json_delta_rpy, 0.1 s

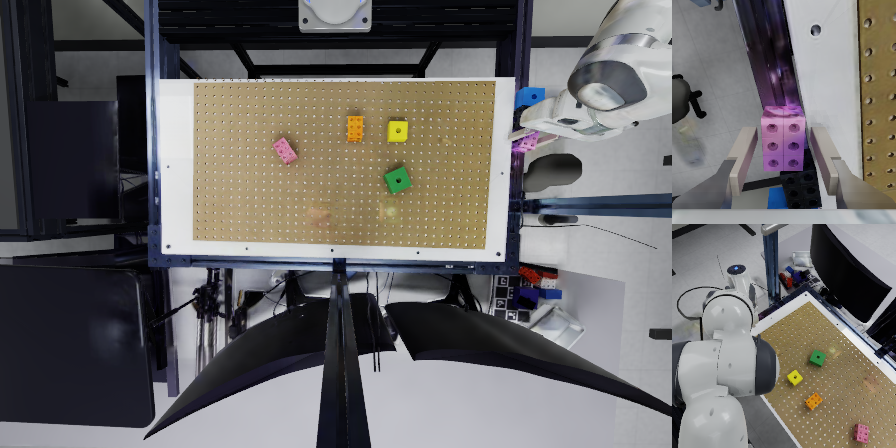R 409 568 18, -1 -1 -100, -22 -97 1, 60. Camera 624 13 694, 6 -1 -100, 0 100 -1

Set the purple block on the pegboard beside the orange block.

{"arm": {"grip": 0.62}}
